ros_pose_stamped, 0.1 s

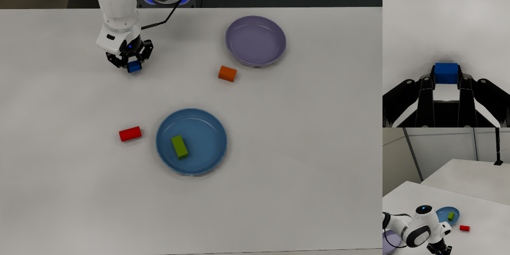R 461 -83 19, 0 0 -100, 35 -94 0, 35. Camera 1039 78 859, -40 2 -91, 0 100 2
pose: {position: {x: 0.4612, y: -0.0834, z: 0.0188}, orientation: {x: 0.984, y: 0.176, z: 0.002, w: 0.000}}
gripper: {position: 0.0346}

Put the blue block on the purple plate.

pose: {position: {x: 0.4601, y: -0.0835, z: 0.0206}, orientation: {x: 0.985, y: 0.175, z: 0.002, w: 0.000}}
gripper: {position: 0.0000}
